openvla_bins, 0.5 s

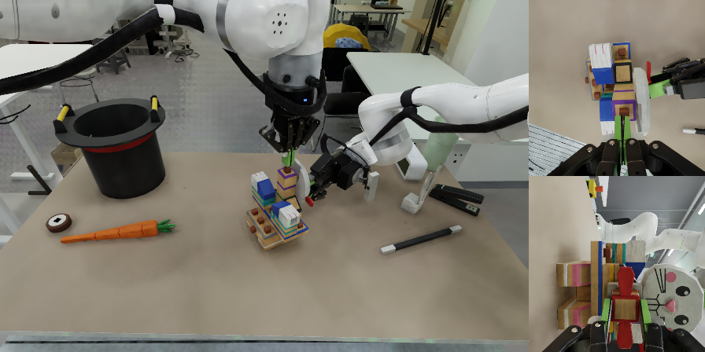R 94 36 706, -73 42 -54, 1 -78 -63, 31. L 50 -36 613, -1 78 62, 87 -30 39, 0. Camera 562, 1 -78 -62

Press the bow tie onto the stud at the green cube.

128 128 128 128 128 128 141 109 101 96 130 147 151 135
